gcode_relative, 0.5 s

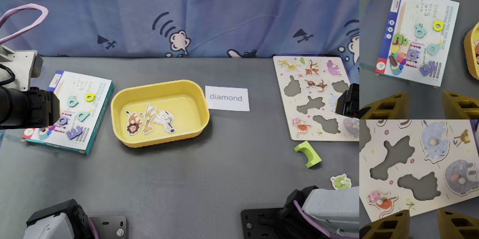R 238 -407 99, 28 -9 -96, -32 -95 0, 26. L 216 275 187, 42 0 -91, 1 -100 1, 32. Camera -25 33 625, 44 -5 -90, -5 -100 3

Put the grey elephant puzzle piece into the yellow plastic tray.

T1 G91 G1 X-1.5 Y-28.9 Z-21.2 A0.1 B0.0 C-1.7 S26.3
T2 G91 G1 X0.0 Y0.0 Z0.0 A0.0 B0.0 C0.0 S32.7
